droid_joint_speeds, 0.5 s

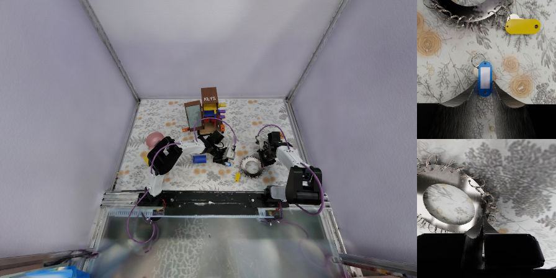R joints -2 76 38 -42 -10 -19, 198 -299 26, 19 16 -97, 31 -95 -10, 0. L joints -49 115 71 -15 41 48, 218 -81 19, -25 -71 -66, -95 32 1, 22. Camera -173 -1 957, 51 2 -86, 1 -100 -2

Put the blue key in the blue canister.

[0.00, 0.00, 0.00, 0.00, 0.00, 0.00, 1.00, 0.00, 0.00, -0.01, 0.02, 0.00, 0.00, 1.00]
